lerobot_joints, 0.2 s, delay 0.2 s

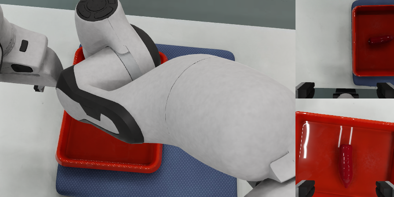R joints 32 5 7 -130 -1 135 -13, 411 83 170, 0 -1 -100, 99 14 0, 78. L joints 0 -40 0 -153 0 111 45, 328 250 299, -3 1 -100, 0 -100 -1, 78. Camera 45 -35 928, 40 4 -91, 10 -100 0
{"right_j1.pos": 31.9, "right_j2.pos": 5.4, "right_j3.pos": 7.1, "right_j4.pos": -129.8, "right_j5.pos": -1.1, "right_j6.pos": 135.0, "right_j7.pos": -13.1, "right_grip.pos": 100, "left_j1.pos": 0.3, "left_j2.pos": -40.0, "left_j3.pos": -0.5, "left_j4.pos": -152.7, "left_j5.pos": 0.4, "left_j6.pos": 111.1, "left_j7.pos": 44.9, "left_grip.pos": 100}

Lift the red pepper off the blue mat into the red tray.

{"done": true}
